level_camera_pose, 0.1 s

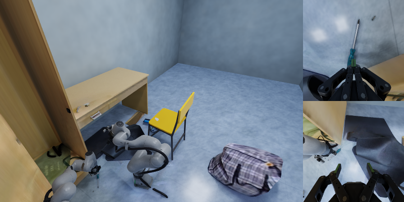R -434 1201 1067, -43 88 20, 40 -1 92, 90. L -606 1534 903, 0 100 0, -86 0 -51, 3. Camera 1590, 0 55 84, 100 0 0
R392800517457588520540499592090 L348884476500600500414500449003

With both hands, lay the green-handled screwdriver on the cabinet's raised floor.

L349884477500600500409500458044
